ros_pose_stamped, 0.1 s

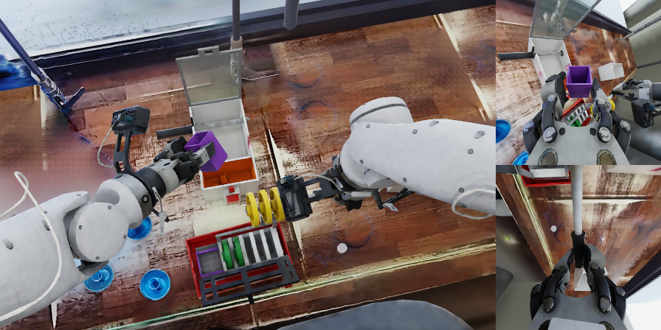R 403 -171 164, 9 6 -99, 100 3 9, 19. L 510 56 212, 57 -68 -46, -34 -70 63, 43. Camera 188 38 898, 37 -8 -92, -21 -98 0
right_pose: {position: {x: 0.4029, y: -0.1705, z: 0.1640}, orientation: {x: 0.696, y: 0.716, z: 0.052, w: 0.013}}
right_gripper: {position: 0.0186}
left_pose: {position: {x: 0.5105, y: 0.0556, z: 0.2123}, orientation: {x: 0.854, y: -0.041, z: 0.350, w: 0.384}}
left_gripper: {position: 0.0432}

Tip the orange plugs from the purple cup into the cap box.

right_pose: {position: {x: 0.4356, y: -0.1617, z: 0.1728}, orientation: {x: 0.697, y: 0.712, z: 0.075, w: 0.040}}
right_gripper: {position: 0.0000}
left_pose: {position: {x: 0.5110, y: 0.0731, z: 0.2059}, orientation: {x: 0.841, y: -0.103, z: 0.390, w: 0.361}}
left_gripper: {position: 0.0000}
